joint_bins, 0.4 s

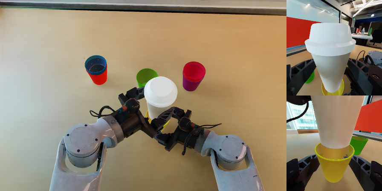R joints -92 -86 85 -87 -5 -1 53, 437 19 53, 49 84 -21, 86 -51 0, 66. L joints 97 -83 -85 -115 4 25 -46, 440 6 185, 63 -75 -21, -77 -64 0, 72. Camera 102 48 813, 49 2 -87, 3 -100 0

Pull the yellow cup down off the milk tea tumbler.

129 128 128 134 128 123 127 83 128 128 128 128 128 128 128 101
